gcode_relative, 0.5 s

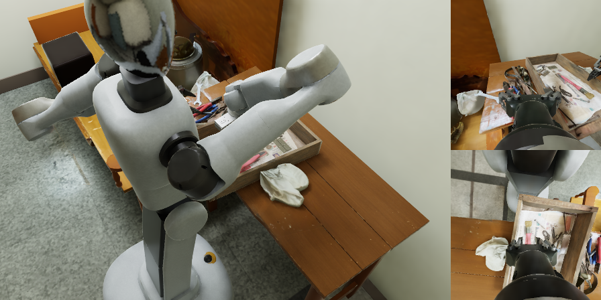R 280 21 105, 0 2 -100, -12 99 2, 41. L 294 327 124, 78 -24 -58, -28 -96 1, 102. Camera -206 -668 1130, 35 55 -76, 85 -53 0

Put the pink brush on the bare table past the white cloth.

T1 G91 G1 X-0.1 Y1.7 Z-39.5 A-1.0 B-0.4 C1.5 S40.4
